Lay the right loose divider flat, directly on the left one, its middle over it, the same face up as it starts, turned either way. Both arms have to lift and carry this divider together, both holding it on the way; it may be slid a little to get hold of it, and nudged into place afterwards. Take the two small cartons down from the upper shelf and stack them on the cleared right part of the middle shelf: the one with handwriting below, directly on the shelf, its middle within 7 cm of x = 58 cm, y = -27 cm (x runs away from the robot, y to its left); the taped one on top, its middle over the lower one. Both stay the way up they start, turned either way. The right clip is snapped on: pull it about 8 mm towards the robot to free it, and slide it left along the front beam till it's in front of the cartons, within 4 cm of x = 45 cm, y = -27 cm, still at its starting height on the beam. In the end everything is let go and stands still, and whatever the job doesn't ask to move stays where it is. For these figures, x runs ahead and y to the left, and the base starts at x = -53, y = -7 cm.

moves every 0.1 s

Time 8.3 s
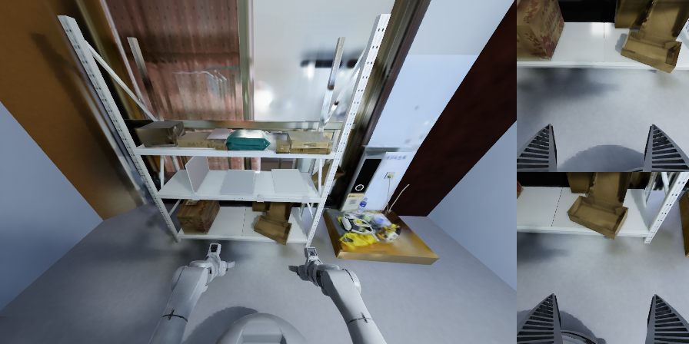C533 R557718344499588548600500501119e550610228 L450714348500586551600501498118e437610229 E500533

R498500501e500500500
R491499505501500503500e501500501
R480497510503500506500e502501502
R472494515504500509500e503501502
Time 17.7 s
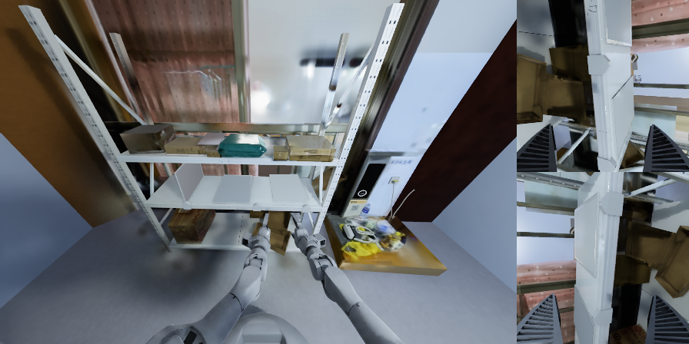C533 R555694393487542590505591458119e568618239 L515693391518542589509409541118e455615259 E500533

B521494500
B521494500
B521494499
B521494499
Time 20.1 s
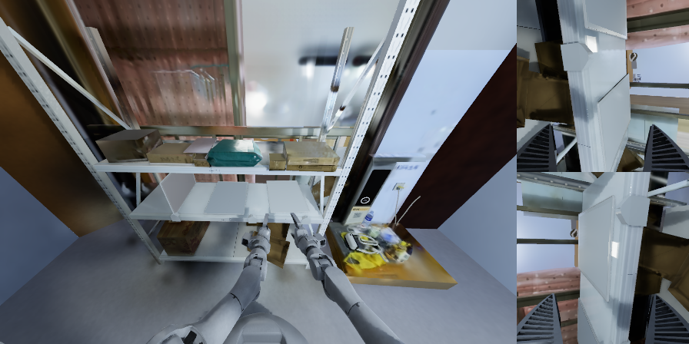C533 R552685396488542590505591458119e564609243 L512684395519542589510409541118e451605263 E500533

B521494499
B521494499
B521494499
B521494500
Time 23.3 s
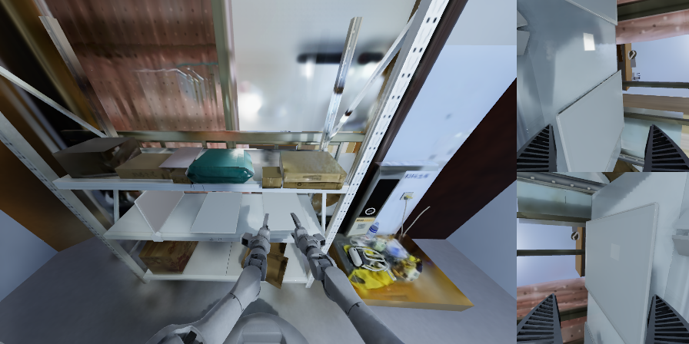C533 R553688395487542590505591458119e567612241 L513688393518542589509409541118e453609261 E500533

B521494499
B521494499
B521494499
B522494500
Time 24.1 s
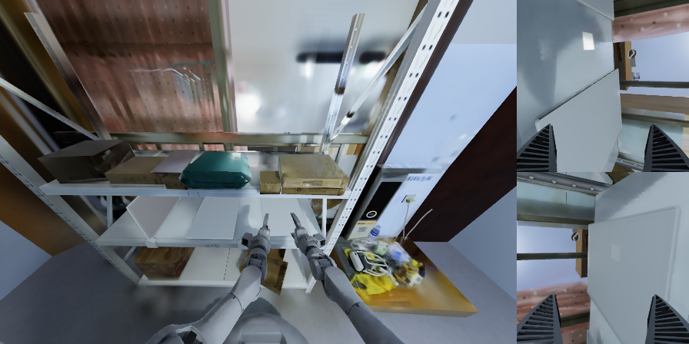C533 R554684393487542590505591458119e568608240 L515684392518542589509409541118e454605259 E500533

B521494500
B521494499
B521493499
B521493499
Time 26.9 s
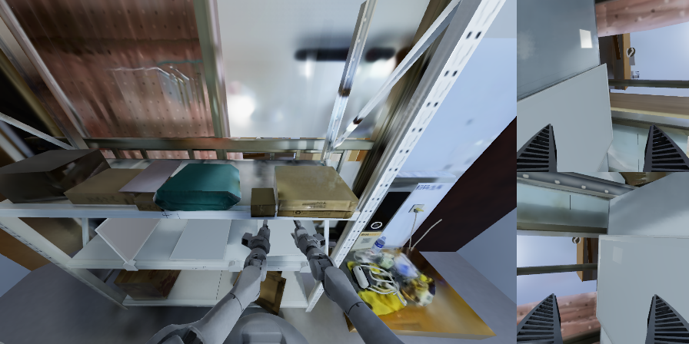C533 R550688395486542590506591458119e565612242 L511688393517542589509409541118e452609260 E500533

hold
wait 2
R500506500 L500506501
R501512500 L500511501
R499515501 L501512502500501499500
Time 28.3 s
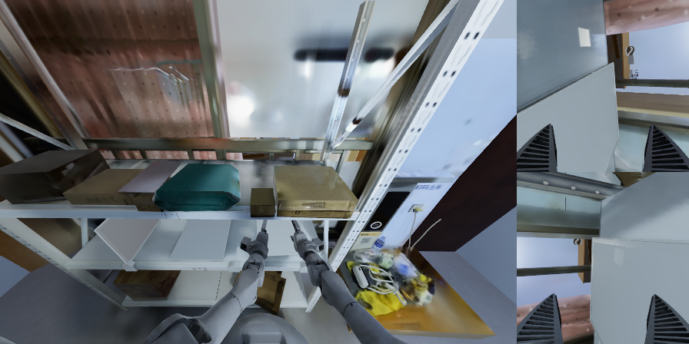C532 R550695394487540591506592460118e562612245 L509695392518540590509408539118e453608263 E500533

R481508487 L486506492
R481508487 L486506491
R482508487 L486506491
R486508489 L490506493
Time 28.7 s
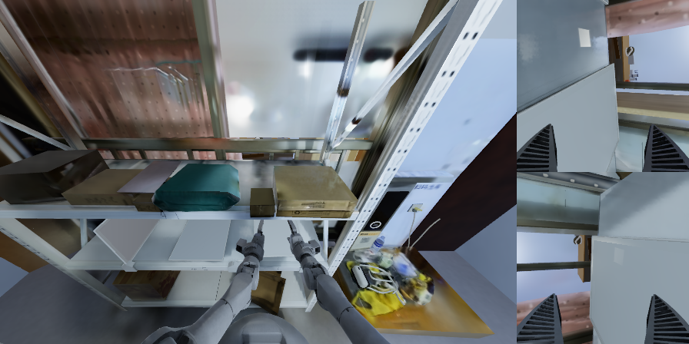C532 R545695392487540591506592460117e560612243 L504695389518540590509408539118e448609259 E500533

R486508489 L490506494
R484508488 L487506493
R482508487 L485506492
R482508486 L486506492
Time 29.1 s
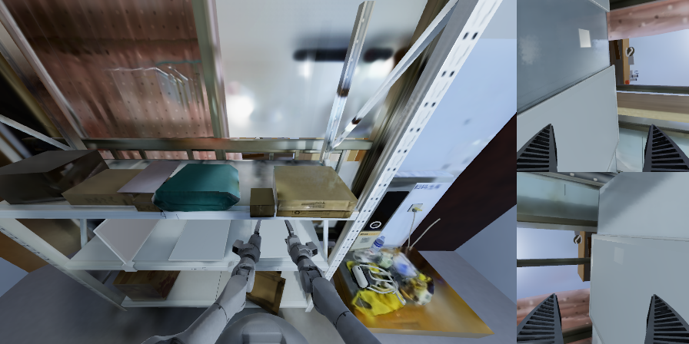C532 R540695389487540591506592460117e558612241 L499695388518540590509408539118e445610256 E500533

R482508486 L486507492
R482508486 L486507491
R486508489 L489507493
R486508490 L490507493
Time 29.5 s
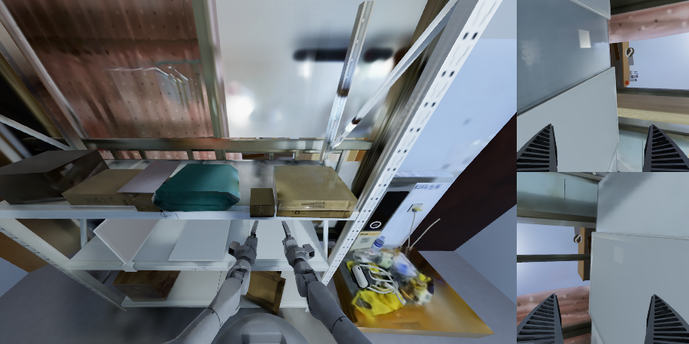C532 R536695386487540591506592460117e556612238 L495695386518540590509408539117e442610253 E500533

R485508489 L489507493
R485508488 L488507492
R486508488 L489507493
R487508489 L490507493
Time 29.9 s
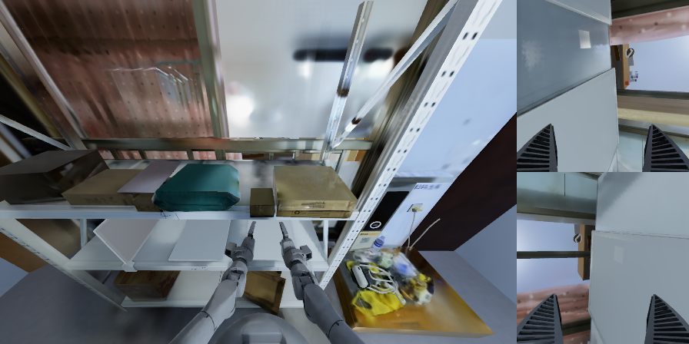C532 R532695384487540591506592460117e555612237 L491695384519540590509408539117e439610251 E500533

R487508490 L491507494
R488508490 L492507494
R489508490 L492507494
R490508491 L492507494
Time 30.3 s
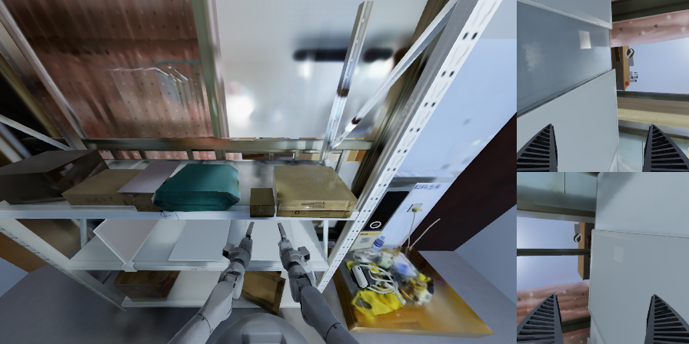C532 R530695383487540591506592460117e553611236 L489695383519540590509408539117e437610249 E500533

R490508491 L493507494
R491508491 L494507495
R492508492 L495507495
R493503493 L496501496
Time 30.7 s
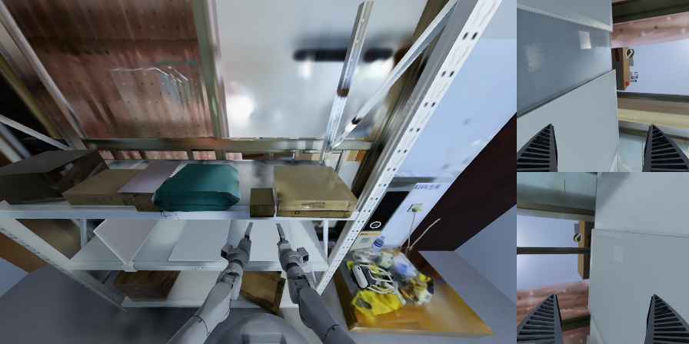C532 R528695382487540590506591460117e553611235 L487695382519540590509409539117e436610248 E500533

R494497494 L497495497
R496494495 L499492498
R499496498 L498495499
hold
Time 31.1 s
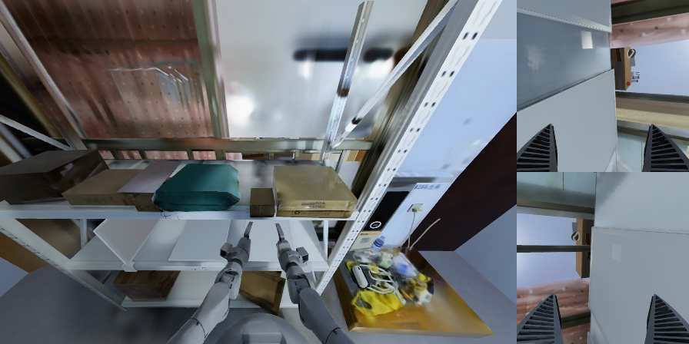C532 R527693381486542590505591459118e553611232 L487693382519541589509409540117e434610245 E500533

L499502500
hold
hold
hold
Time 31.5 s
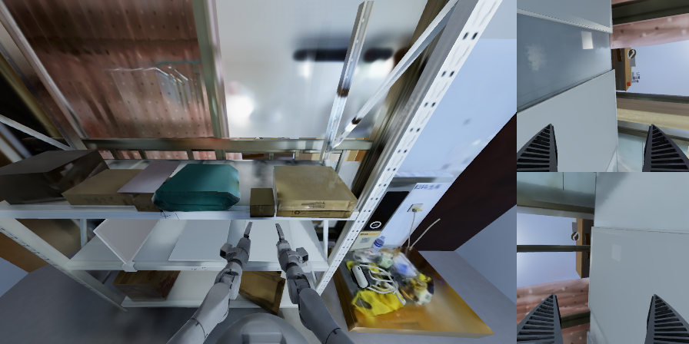C532 R526694380486542590506591459118e553611232 L487693381518541589509409540117e434610245 E500533

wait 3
R501503499 L500504500
R501507498 L501507498
R501510497 L502508497
R500509497 L503508497
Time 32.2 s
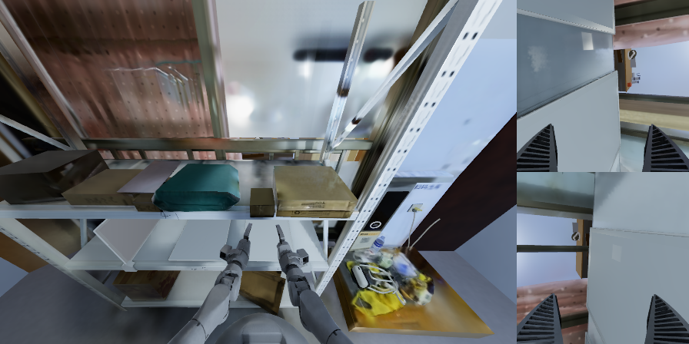C532 R527695380486541590506591459118e553611232 L486695381518541589509409540117e435610246 E500533

R503508494 L508506494
R507508490 L512506490
R510509488 L515506487
R507509485 L511507483
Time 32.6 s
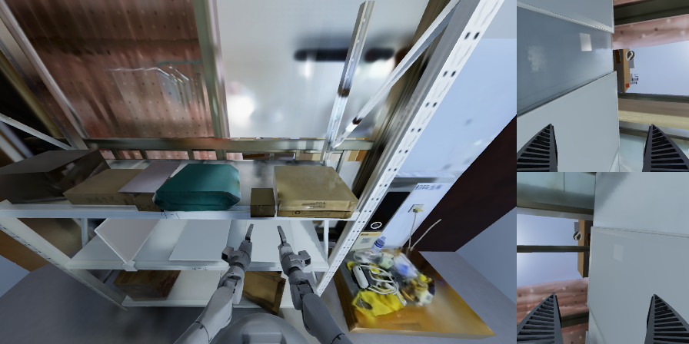C532 R529695377486540591506592460117e555611231 L489695379517540590509408539117e437611245 E500533

R504509482 L507507480
R502509480 L504507479
R501509480 L503507479
R501509480 L502507479
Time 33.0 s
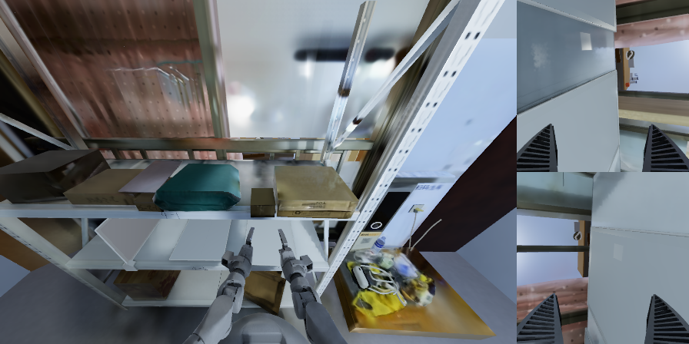C532 R530695372486540591506592460117e556611226 L490695373518540590509408539117e436611240 E500533

R501509479 L502507479
R501509482 L502507482
R500509483 L501507482
R500509481 L501507480
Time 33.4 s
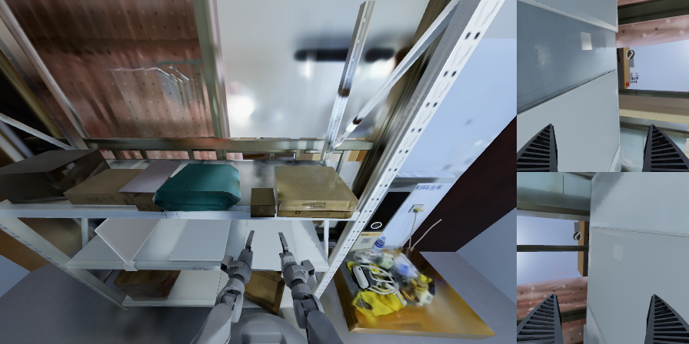C532 R530695367486540591506592460117e556610221 L490695368518540590509408539116e435611236 E500533

R500509479497499499500 L501508479
R500509479 L501507479
R501509480 L501507479
R501509482 L501507480
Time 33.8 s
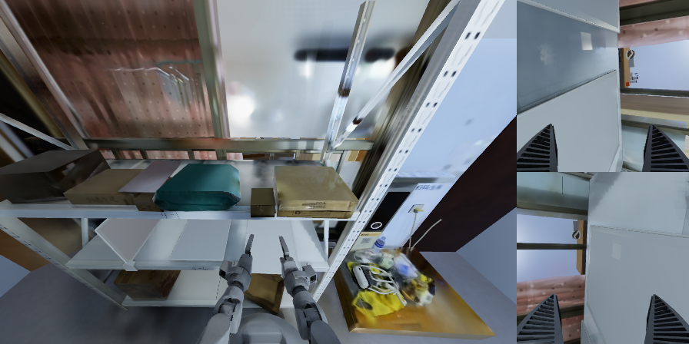C532 R530695361486541590507591460117e558609216 L490695362518540590509408539116e435610232 E500533

R500509483 L501508482
R500509487 L501508486
R501504487 L502504486
R501500485 L502499484
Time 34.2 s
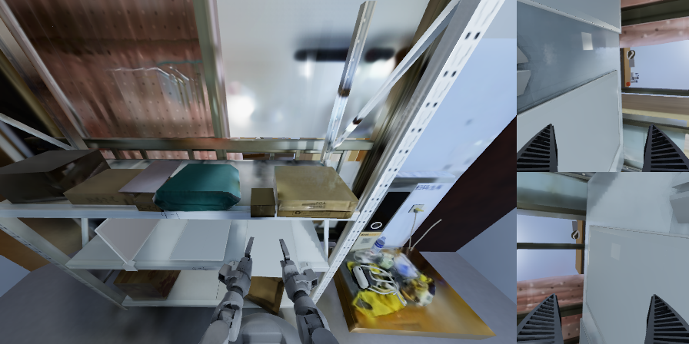C532 R530695356486542590507591459117e558608213 L490695358518541590509409540116e434610228 E500533

R500497485 L502495484
R500493487 L501492486
R500491488 L501492486
R500491488 L502493485
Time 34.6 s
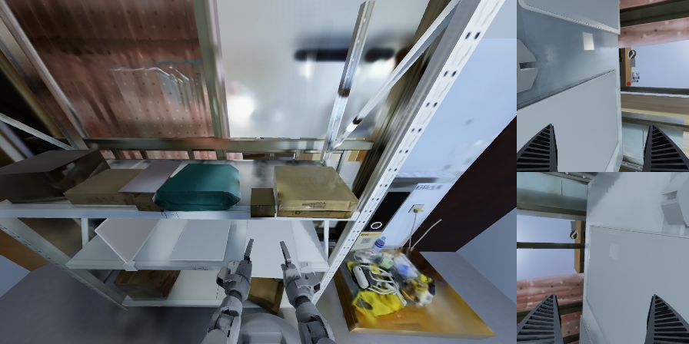C532 R530692352486542589507591458118e560606207 L489691354518541589509409540117e432609223 E500533

R500494491 L502495488
R500498495 L502499493
L502500496
L502501498
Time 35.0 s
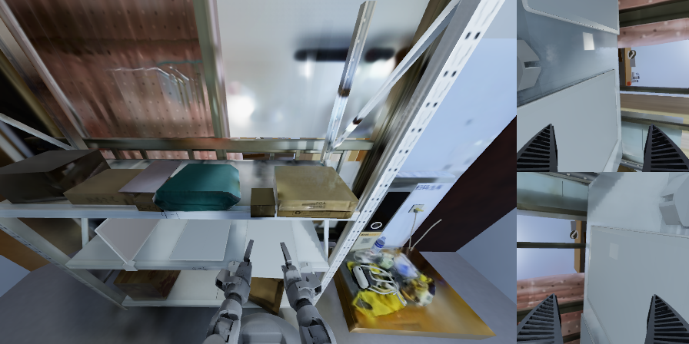C532 R530691350486543589507591458118e560605205 L490690352518541589509409540117e431608221 E500533

L502501498
L502501498
L502502498
L501501498
hold
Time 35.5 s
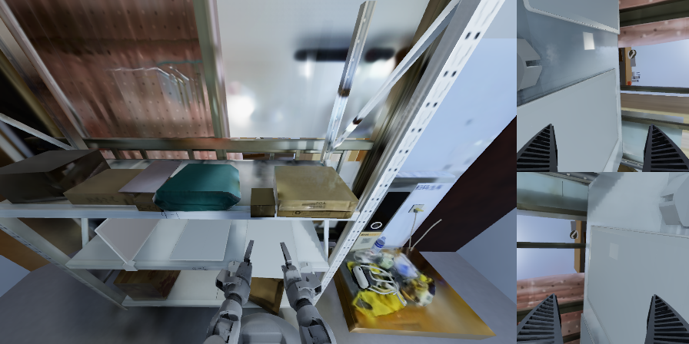C532 R530691350486543589507591458118e560605205 L490690351518541589509409540117e431608220 E500533

hold
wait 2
R501502495500500501492 L501502494500500500493
R501504489500499501492 L501504489500500500493
R501505486 L500504486500499500495
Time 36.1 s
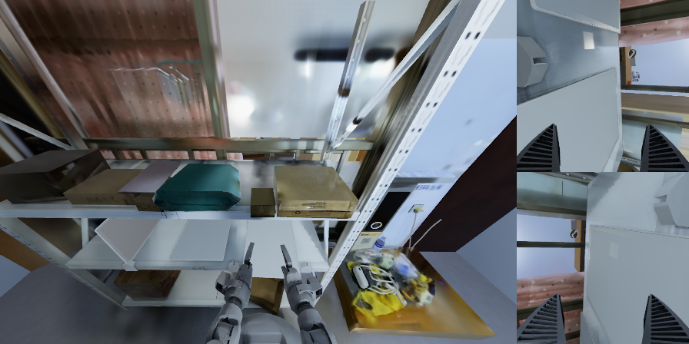C532 R530691347485542589507591458109e561604204 L490691349518541589509409540110e431608219 E500533

R501505486500499502500 L499505485
R501504486500499502500 L500505484
R502505486500498501500 L499505485500500499500
R502505487 L499505487
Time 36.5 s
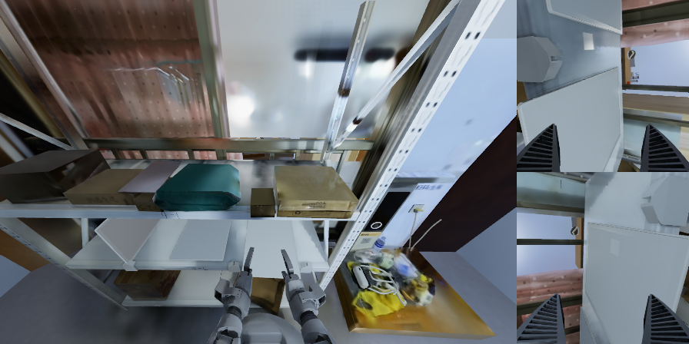C532 R530692342482541589506591459109e563603201 L490692343518540590508409540110e432607216 E500533

R502505487500499501491 L499506486500500499490
R502506486500499502491 L499506485500499499490
R503507485 L500507484499499499495
R503507485500498501500 L500506484
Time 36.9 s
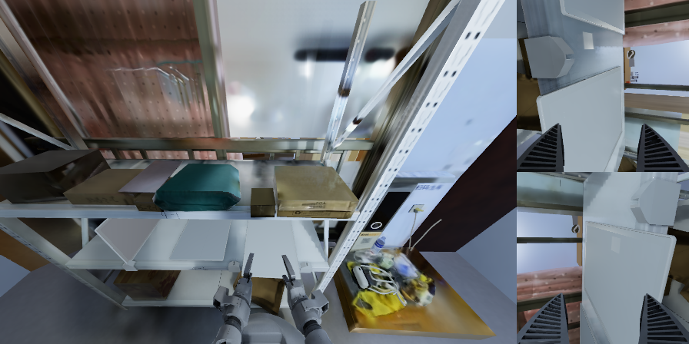C532 R530693336480540589505591460100e564601198 L491693337518540590508408539099e432606213 E500533

R502506485 L499505484
R503506485500498501500 L499505485500499499500
R502506487 L499505487
R503511492500498502485 L499511491500499499485
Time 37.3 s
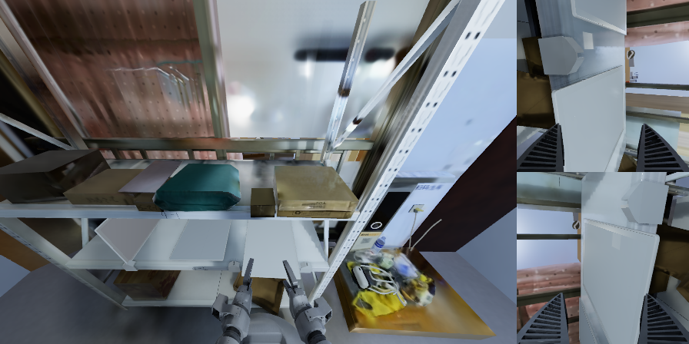C532 R531695331477539589505592461095e566600197 L491694332518539590507408539095e432605211 E500533

R502515496500498502485 L499515496500499498485
R503516500500498502494 L500517499500499498493
R503515501500498502500 L500515501
R503515501501497502500 L500515501501499499500
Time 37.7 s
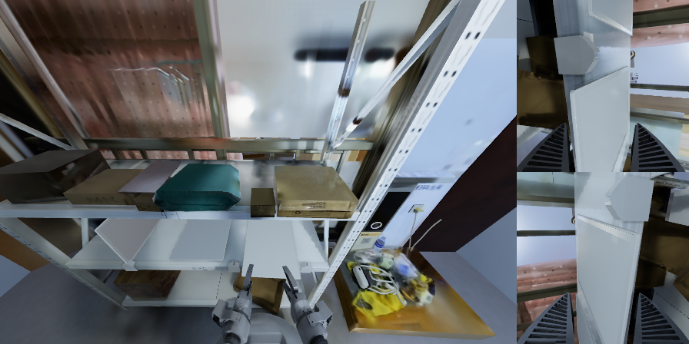C532 R531701330473539588504592461084e567602201 L490701331518538591506408538083e434607213 E500533

R504515501501497502500 L500515501
R503516501501498502500 L501516500500499498500
R502512501500498502500 L501511501
R500508507500498502494 L500508507501499498494
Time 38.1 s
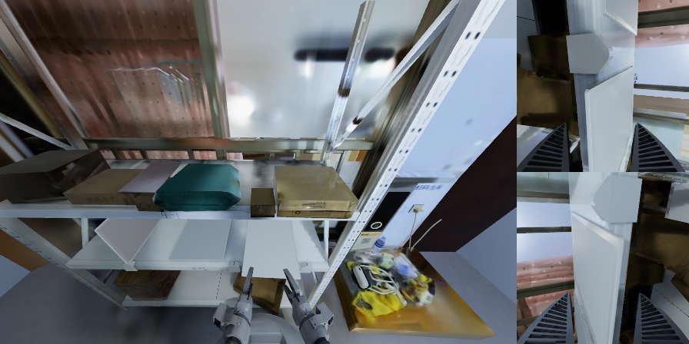C532 R532706329470537588504592462084e568605205 L491705330518538591505407538083e437608216 E500533

R501506512501498502494 L499507512501499498493
R501506515501498502500 L499507515
R501506516501498503500 L499506515501498499500
R501504512 L499504511
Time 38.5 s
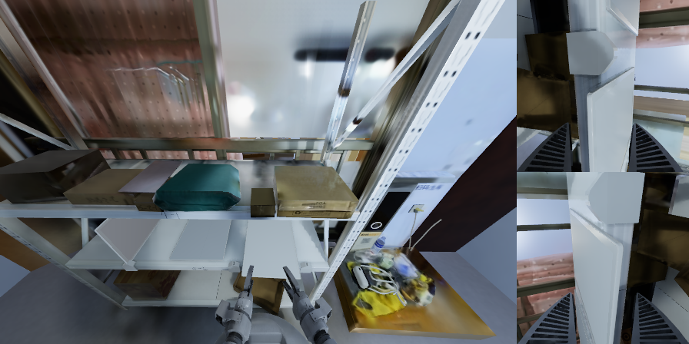C532 R532709334466535587502593463078e568608213 L491708334517536592503407536077e439610222 E500533

R501504511500498501493 L499504511500499498492
R501505513500498502493 L498505513500499498492
R502506515501498502500 L498506515
R501506516501498502500 L499506515501499499500
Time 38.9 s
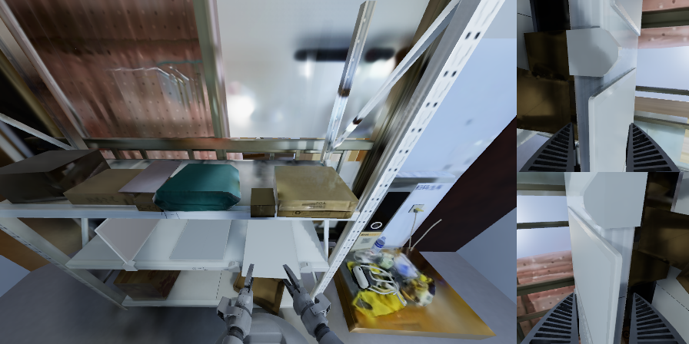C532 R533711338463534586502593464070e569610219 L491711338518536592502407536069e441611227 E500533

R501504512 L499504511
R500500507500499502460 L499502507500499499460
R498500503500500502460 L498500504500499499460
R500500502500500501460 L498500503500499499460
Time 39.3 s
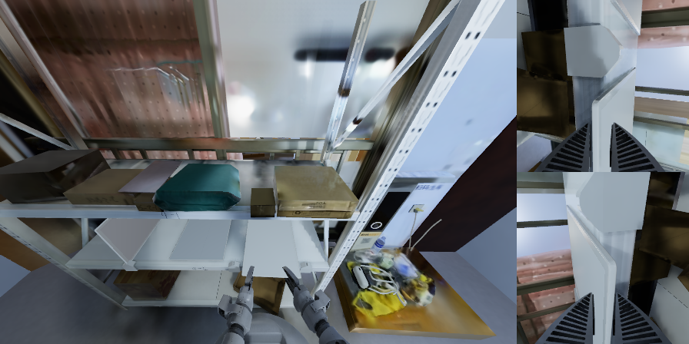C532 R533712340461534586501593464025e569610223 L491711340518535592502406535023e442611230 E500533

R499499502500500501474 L498500502500499499474
R499500501500500500476 L498500502500499499480
R499501500500500500477 L498502501500499499481
R499502500499500500477 L498502501500499500481
